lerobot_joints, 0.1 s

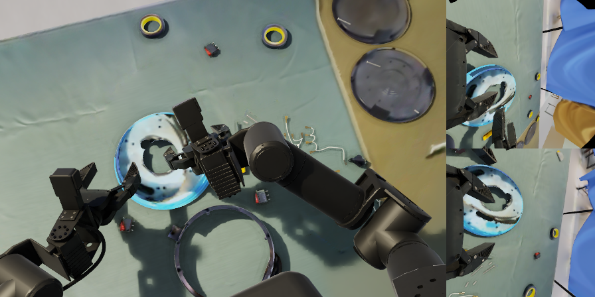R joints -28 -19 36 -106 -90 58 -75, 488 -37 64, 57 10 -82, 17 -98 0, 100. L joints -40 66 -73 -120 81 8 27, 479 145 80, 72 -41 -55, -36 -91 20, 90. Camera 139 11 1044, 30 -10 -95, -32 -95 0
{"right_j1.pos": -28.5, "right_j2.pos": -18.8, "right_j3.pos": 36.3, "right_j4.pos": -105.6, "right_j5.pos": -90.0, "right_j6.pos": 57.7, "right_j7.pos": -74.7, "right_grip.pos": 93, "left_j1.pos": -40.1, "left_j2.pos": 66.4, "left_j3.pos": -72.7, "left_j4.pos": -119.6, "left_j5.pos": 81.4, "left_j6.pos": 8.0, "left_j7.pos": 27.0, "left_grip.pos": 83}

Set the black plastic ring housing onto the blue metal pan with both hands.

{"right_j1.pos": -28.2, "right_j2.pos": -19.1, "right_j3.pos": 36.0, "right_j4.pos": -106.6, "right_j5.pos": -92.0, "right_j6.pos": 58.0, "right_j7.pos": -76.4, "right_grip.pos": 93, "left_j1.pos": -40.2, "left_j2.pos": 66.7, "left_j3.pos": -72.6, "left_j4.pos": -121.2, "left_j5.pos": 82.6, "left_j6.pos": 9.0, "left_j7.pos": 28.9, "left_grip.pos": 83}
